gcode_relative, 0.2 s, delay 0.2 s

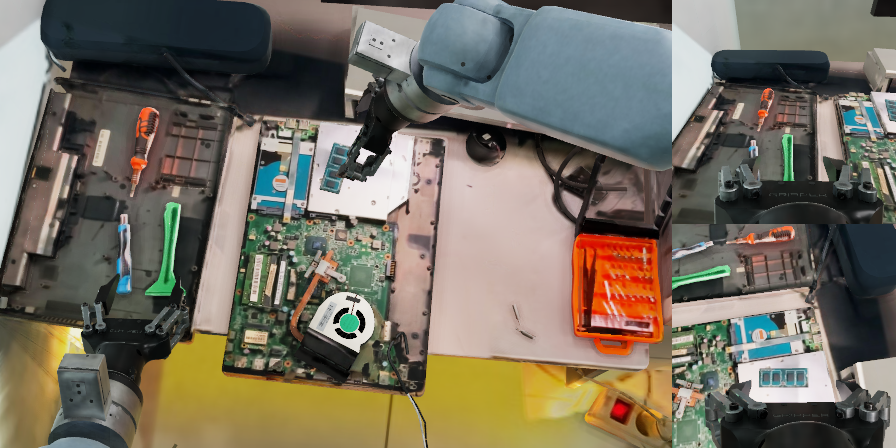R 555 -45 94, 11 36 -92, 95 -31 -1, 92. L 384 194 109, 81 -7 -58, -8 -100 0, 69. Camera 114 -13 1063, 33 -1 -94, -4 -100 0

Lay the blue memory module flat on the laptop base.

T1 G91 G1 X1.5 Y-1.4 Z2.0 A0.0 B-0.1 C-0.1 S103.4
T2 G91 G1 X0.0 Y0.0 Z0.0 A0.0 B0.0 C0.0 S70.4
